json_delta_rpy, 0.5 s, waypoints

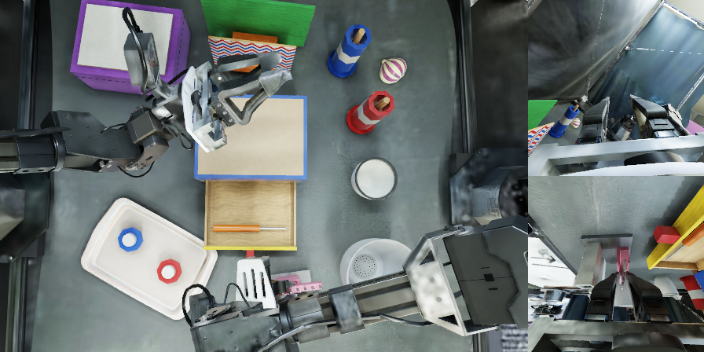R -149 -63 67, 5 -50 -86, 99 10 0, 10. L 161 -30 277, 40 -85 35, -74 -7 67, 40. Camera -5 -1 700, 8 -3 -100, 0 -100 3

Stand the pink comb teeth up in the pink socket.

{"right": {"position": {"x": 0.9, "y": -0.2, "z": -3.2}, "rotation": {"roll": 0.1, "pitch": 0.1, "yaw": 0.1}, "grip": 0.45}, "left": {"position": {"x": 0.3, "y": -0.1, "z": 0.2}, "rotation": {"roll": 0.0, "pitch": -0.1, "yaw": -0.1}}}
